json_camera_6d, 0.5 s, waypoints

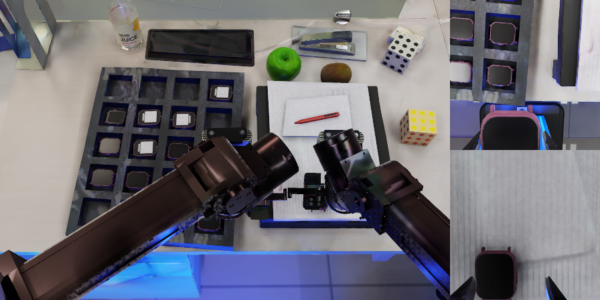R 188 75 843, -2 7 100, 100 2 2, 49. L 4 84 759, -1 16 99, 100 1 1, 38. Camera 914, -1 -45 -90
{"right": {"position": [0.188, 0.075, 0.843], "rotation": [0.021, -0.997, 0.071, 1.000, 0.022, 0.017], "gripper": 0.049}, "left": {"position": [0.004, 0.084, 0.759], "rotation": [0.005, -0.987, 0.162, 1.000, 0.007, 0.012], "gripper": 0.038}}

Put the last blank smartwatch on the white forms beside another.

{"right": {"position": [0.258, 0.091, 0.835], "rotation": [0.006, -0.996, 0.083, 1.000, 0.008, 0.021], "gripper": 0.049}, "left": {"position": [0.004, 0.084, 0.759], "rotation": [0.005, -0.988, 0.157, 1.000, 0.006, 0.007], "gripper": 0.028}}
